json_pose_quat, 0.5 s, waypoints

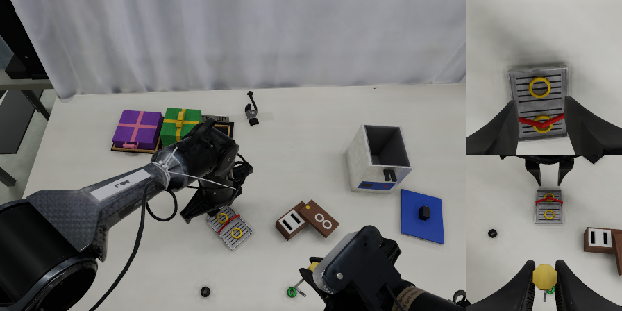R 182 -89 215, 47 47 -75, 70 -72 -1, 14. L 341 59 69, 2 -1 -100, 70 -72 2, 31. Camera 75 18 655, 56 3 -83, 5 -100 0
{"right": {"position": [0.182, -0.089, 0.215], "rotation": [0.137, -0.867, -0.350, -0.326], "gripper": 0.014}, "left": {"position": [0.341, 0.059, 0.069], "rotation": [0.010, 0.927, 0.375, 0.008], "gripper": 0.031}}

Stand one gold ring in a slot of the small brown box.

{"right": {"position": [0.177, -0.096, 0.215], "rotation": [0.132, -0.871, -0.349, -0.320], "gripper": 0.000}, "left": {"position": [0.336, 0.058, 0.064], "rotation": [0.000, 0.927, 0.375, 0.000]}}
